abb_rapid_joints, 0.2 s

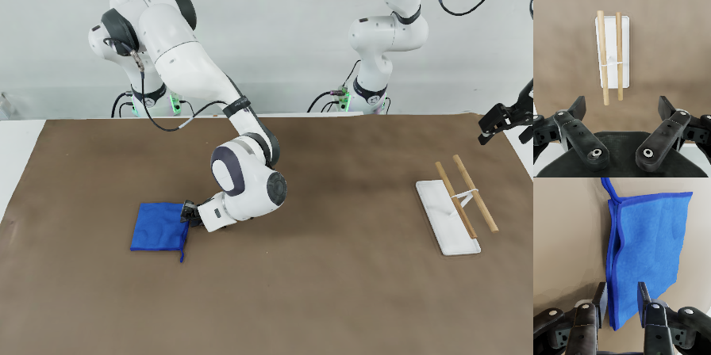R joints 28 42 3 -81 -30 88 49, 557 -219 30, -19 -66 -72, -7 -73 68, 31. L joints -4 1 8 -93 -1 92 7, 548 494 329, -6 -2 -100, 2 -100 1, 89. Camera 1020 -43 877, -58 4 -81, 4 100 2
T_ROB_R: MoveAbsJ [28.2,41.9,2.7,-81.3,-29.9,88.3,49.3], vmax, fine, tool0;
T_ROB_R: g_MoveTo 31.1;
T_ROB_L: MoveAbsJ [-4.2,0.7,7.8,-93.3,-0.6,91.5,7.0], vmax, fine, tool0;
T_ROB_L: g_MoveTo 88.6;

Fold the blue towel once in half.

T_ROB_R: MoveAbsJ [28.3,41.5,2.6,-79.2,-29.7,87.4,49.0], vmax, fine, tool0;
T_ROB_R: g_MoveTo 30.5;
